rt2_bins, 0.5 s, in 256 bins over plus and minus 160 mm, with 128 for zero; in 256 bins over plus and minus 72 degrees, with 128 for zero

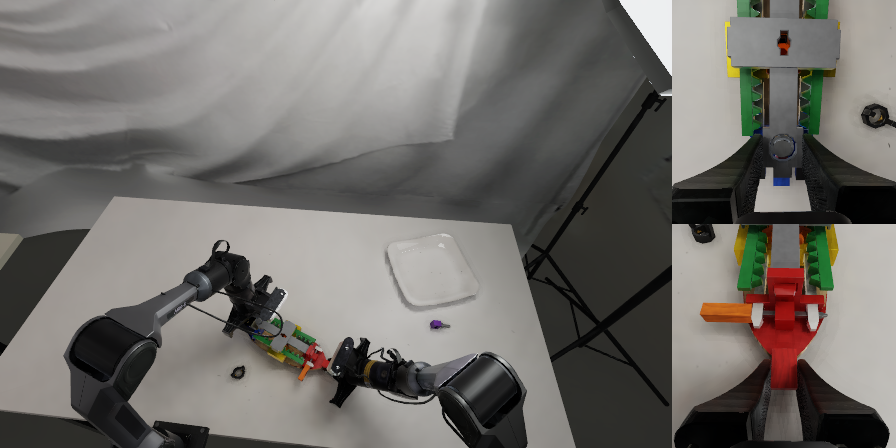R 212 -24 29, 27 68 -68, 93 -37 0, 18. L 289 166 87, -6 -14 -99, -93 37 0, 30. Camera -70 -37 919, 64 3 -77, 9 -100 3

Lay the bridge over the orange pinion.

0 128 128 128 128 128 128 247 128 129 118 120 131 128 209
